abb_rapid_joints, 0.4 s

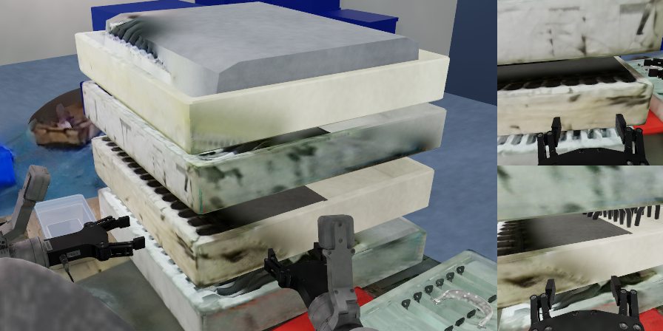R joints 21 20 -21 -68 27 -8 34, 598 -83 203, 71 71 0, 71 -71 0, 70. L joints 9 15 -2 -98 -16 1 -31, 500 179 212, 87 -49 -2, -49 -87 1, 70. Camera -90 -397 703, 79 46 -42, 51 -86 1
T_ROB_R: MoveAbsJ [20.7,20.2,-21.1,-67.6,27.0,-8.1,34.3], vmax, fine, tool0;
T_ROB_R: g_MoveTo 70.3;
T_ROB_L: MoveAbsJ [9.0,15.4,-2.3,-98.4,-15.7,0.9,-30.7], vmax, fine, tool0;
T_ROB_L: g_MoveTo 70.3;

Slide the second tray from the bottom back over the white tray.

T_ROB_R: MoveAbsJ [18.8,22.1,-20.1,-70.0,27.8,-7.5,34.8], vmax, fine, tool0;
T_ROB_R: g_MoveTo 70.6;
T_ROB_L: MoveAbsJ [11.5,16.1,-3.7,-100.7,-16.5,1.0,-31.2], vmax, fine, tool0;
T_ROB_L: g_MoveTo 70.5;
